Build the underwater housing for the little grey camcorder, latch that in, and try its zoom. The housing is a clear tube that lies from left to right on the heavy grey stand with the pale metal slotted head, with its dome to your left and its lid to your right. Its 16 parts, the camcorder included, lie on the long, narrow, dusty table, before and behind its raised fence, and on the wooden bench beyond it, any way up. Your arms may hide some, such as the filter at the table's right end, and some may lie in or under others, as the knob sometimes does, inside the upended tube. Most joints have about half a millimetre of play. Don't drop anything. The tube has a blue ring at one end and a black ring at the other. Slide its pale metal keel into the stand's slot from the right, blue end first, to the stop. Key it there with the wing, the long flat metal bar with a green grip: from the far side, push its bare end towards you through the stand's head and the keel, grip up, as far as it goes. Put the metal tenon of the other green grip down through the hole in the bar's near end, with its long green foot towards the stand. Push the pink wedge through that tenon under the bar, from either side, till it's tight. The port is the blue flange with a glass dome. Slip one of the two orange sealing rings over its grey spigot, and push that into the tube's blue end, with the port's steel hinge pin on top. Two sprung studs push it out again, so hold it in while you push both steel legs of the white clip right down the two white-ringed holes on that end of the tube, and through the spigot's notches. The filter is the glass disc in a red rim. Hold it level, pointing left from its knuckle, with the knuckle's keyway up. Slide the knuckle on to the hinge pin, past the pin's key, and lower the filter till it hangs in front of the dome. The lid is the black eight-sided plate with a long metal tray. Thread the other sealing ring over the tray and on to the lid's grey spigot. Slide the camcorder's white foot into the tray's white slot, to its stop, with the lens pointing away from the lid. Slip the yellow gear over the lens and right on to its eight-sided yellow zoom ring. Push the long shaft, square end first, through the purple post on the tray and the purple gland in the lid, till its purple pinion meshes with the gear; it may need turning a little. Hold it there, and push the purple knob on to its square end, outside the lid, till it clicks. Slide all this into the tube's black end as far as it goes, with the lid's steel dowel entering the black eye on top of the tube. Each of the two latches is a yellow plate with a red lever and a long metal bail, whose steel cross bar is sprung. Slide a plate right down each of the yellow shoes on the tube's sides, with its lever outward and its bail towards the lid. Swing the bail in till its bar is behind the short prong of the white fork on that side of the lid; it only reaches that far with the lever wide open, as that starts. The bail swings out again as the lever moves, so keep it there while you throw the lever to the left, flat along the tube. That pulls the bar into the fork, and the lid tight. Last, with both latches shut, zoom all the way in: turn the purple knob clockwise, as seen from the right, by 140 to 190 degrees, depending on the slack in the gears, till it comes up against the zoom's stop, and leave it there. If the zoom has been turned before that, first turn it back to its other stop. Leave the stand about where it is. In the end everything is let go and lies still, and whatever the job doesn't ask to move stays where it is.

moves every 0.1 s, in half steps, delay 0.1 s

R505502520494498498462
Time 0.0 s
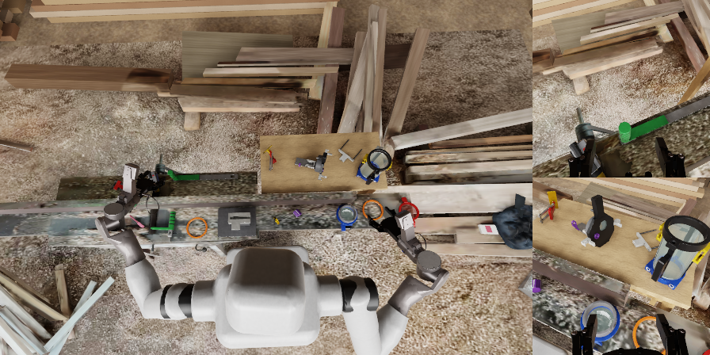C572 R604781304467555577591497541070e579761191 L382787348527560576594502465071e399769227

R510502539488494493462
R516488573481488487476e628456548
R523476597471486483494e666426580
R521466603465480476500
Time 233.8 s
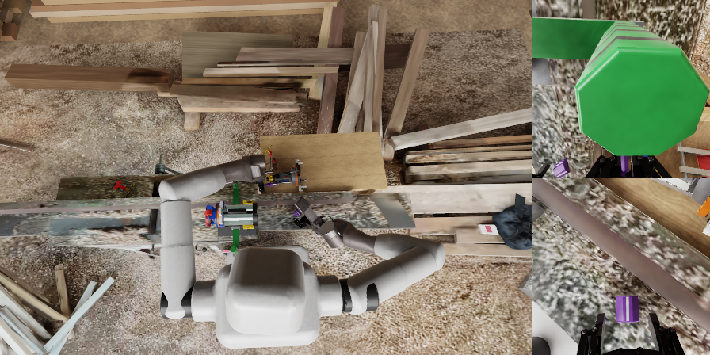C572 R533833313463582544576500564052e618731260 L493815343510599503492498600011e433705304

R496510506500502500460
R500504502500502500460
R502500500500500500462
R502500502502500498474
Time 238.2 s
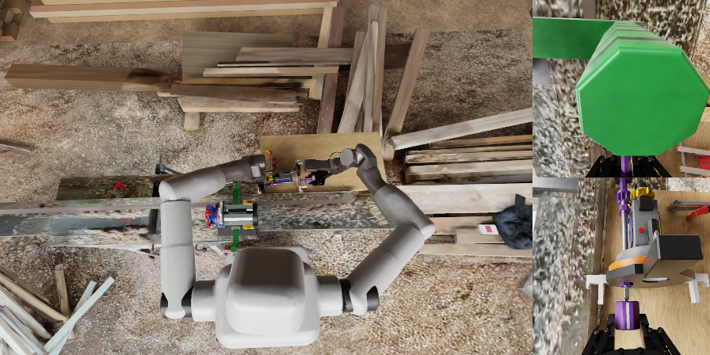C572 R545809347450587496493501600028e608723280 L493815343510599503492498600011e433705304

R490500500
R490500500
R488500499
R488500499
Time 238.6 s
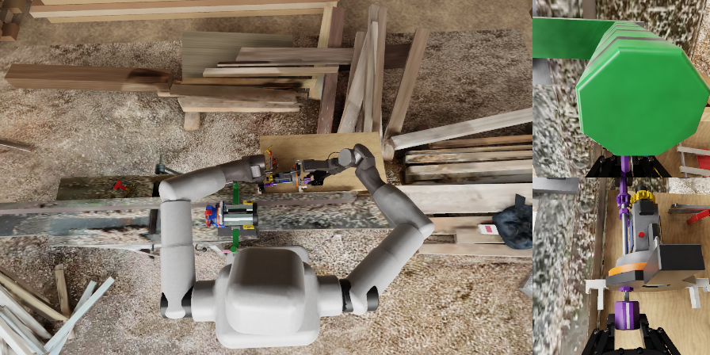C572 R543809347450587496493501600028e607723281 L493815343510599503492498600011e433705304

R490500500
R490500500
R490498500
R488500499
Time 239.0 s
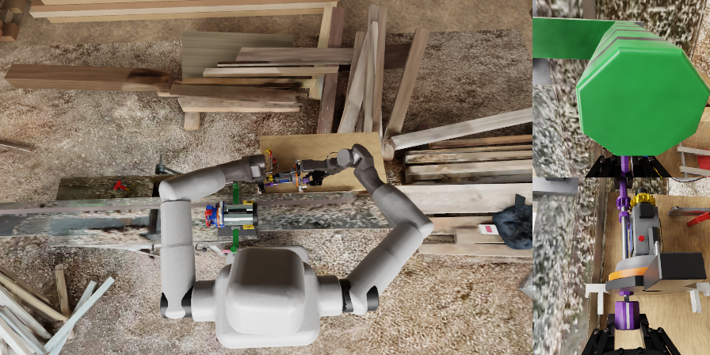C572 R542809347451587496493501600028e607723281 L493815343510599503492498600011e433705304

R486500499
R490500500
R490500500
R488500499
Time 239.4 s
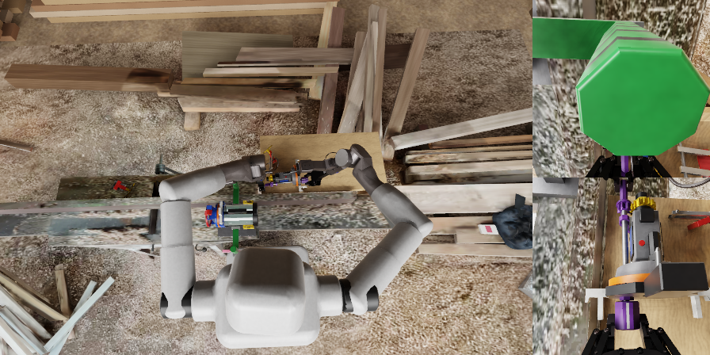C572 R541809347451587496493501600028e607723281 L493815343510599503492498600011e433705304

R490500500
R490498500
R492498500
R492500500
R492500500
R492498500
R492498500
R492500500
R494500500500500500514 L500500500500500498514
R498500500500500500507 L500500500500500498510
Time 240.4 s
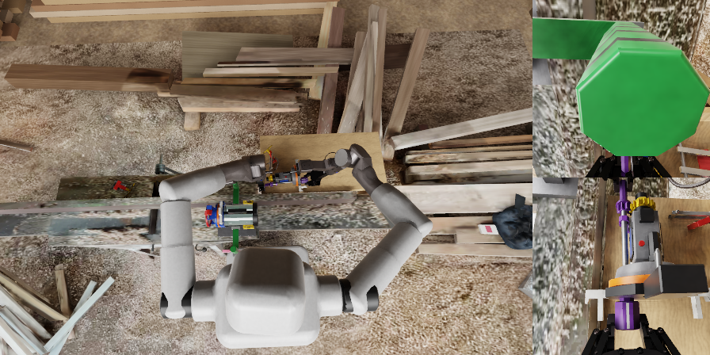C572 R540810347451587496494501600028e607723282 L493815343510599503492498600011e433705304

L500500500500500500507
hold
hold
hold
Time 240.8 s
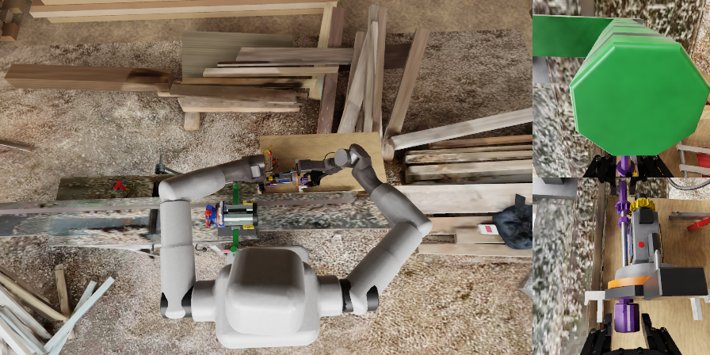C572 R540810347451587496494501600034e607723281 L494814343511599503493498600020e433704304

hold
R520492501 L492486498
R540484504 L486470497
R542472510 L480450509500498500500
R531462514502502502500 L475438521502496502500
R497440520502500506514 L456434546504488504500
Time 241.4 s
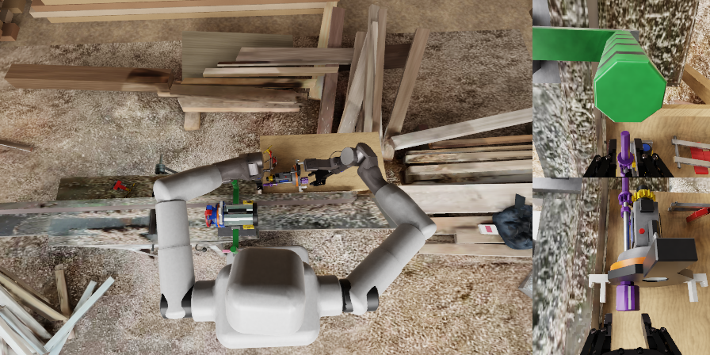C572 R546806347450587495493502600034e608722280 L491808343510600503492498600020e430700303

R473424523500500506514 L439434563504482504500e474470491
R457414528502500508509 L412436572504474506500e465472488
R453410526504498508500 L401434565504470504500
R463430520502498506500 L385442557502468504500
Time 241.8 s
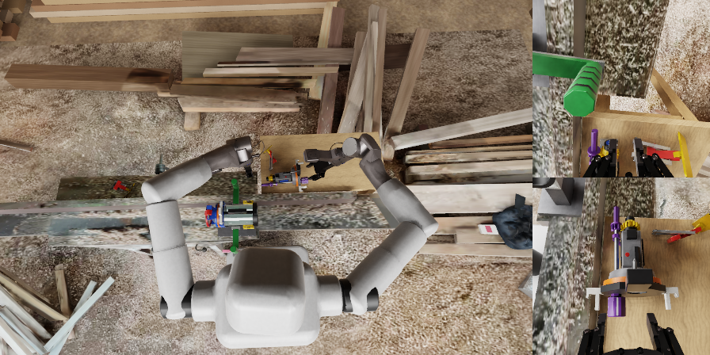C572 R541792351446584495493502600047e608718282 L477795354506600505478496598020e425694301

R471448515502500506500 L376448546500464504500
R488476509 L368462534500462504500
R496490504 L367470524500462500500
Re498484504 L361486511500462500500
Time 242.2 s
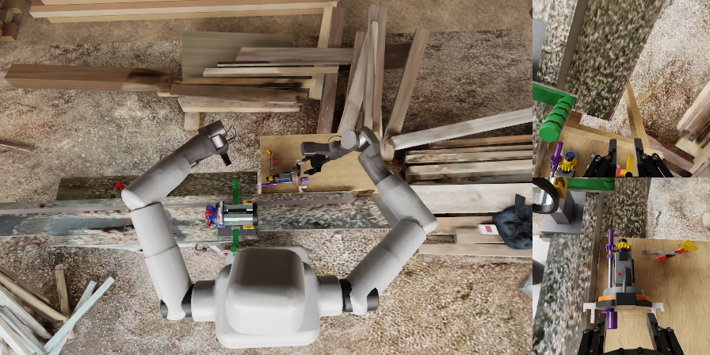C572 R536783353444582496493501600048e607716283 L453786363502600506455496589020e415689297

Re498480504 L360498505500462500500
L362514495500464502500
L362524489502466502500
L369536484502470504500e432532463
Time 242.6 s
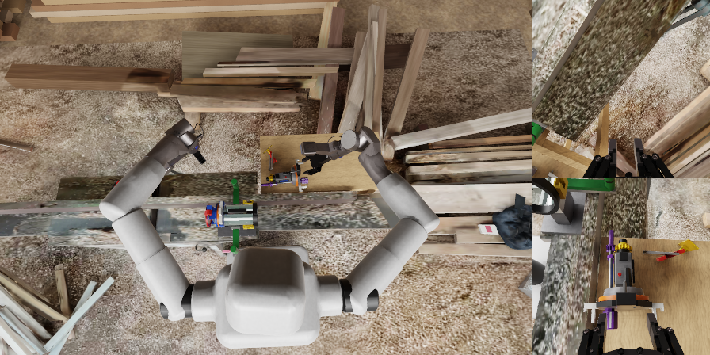C572 R536783353443582495493501600048e607714284 L425786364500600507434495575020e401690291

L371546478502472506500
L381554476506474506500
Re498484504 L379558476506476508500
Re498480504 L383564472506480510500
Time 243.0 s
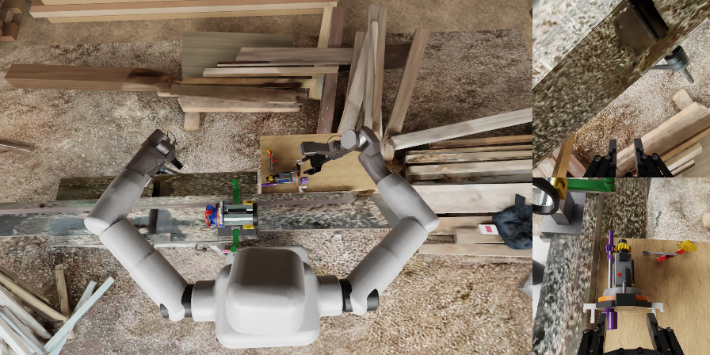C572 R536783353443582495493501600048e607713284 L398795360493599510421488560020e390697284

R504500502 L381564474507480514500
L383566470507482518500
L383566472509484520500
L383566472511486523500
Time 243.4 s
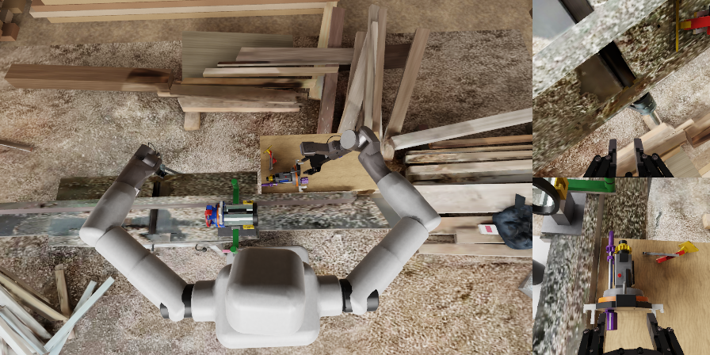C572 R536783353443582495493501600048e606711284 L374808356479597515416474548020e383704279

L379564472511488527500
L393556473511492527500
Re498484504 L405548475511494527500
Re498482504 L431536481507494518500
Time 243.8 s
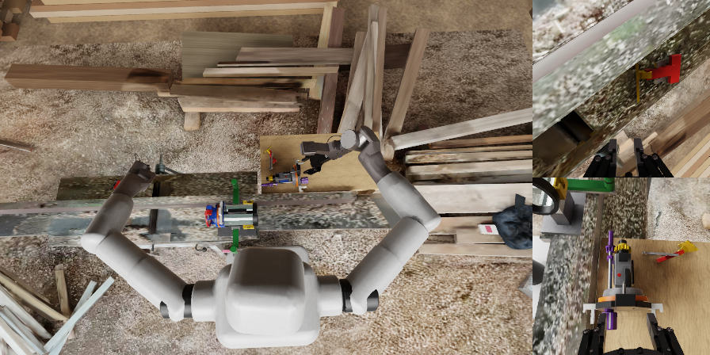C572 R536783353443582495493501600048e606711284 L350819352459589522421454539020e381712275

R504500500 L453526486503496512500
L474512495502498508500
L494506498
Le496506494
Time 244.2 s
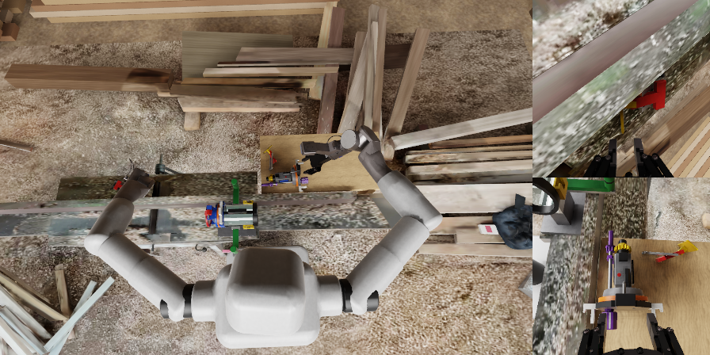C572 R536783353443582495493501600048e606709285 L342823350451584523424446536020e380716274

Le494506492
hold
L498500496
L498500496
